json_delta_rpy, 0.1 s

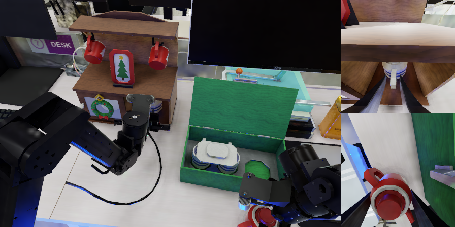R 202 -196 48, 8 26 -96, 95 -31 0, 72. L 505 134 52, 97 -3 -24, -3 -100 1, 31. Camera -17 -6 607, 68 8 -72, 12 -99 0

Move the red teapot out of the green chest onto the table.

{"right": {"grip": 0.73}, "left": {"grip": 0.33}}
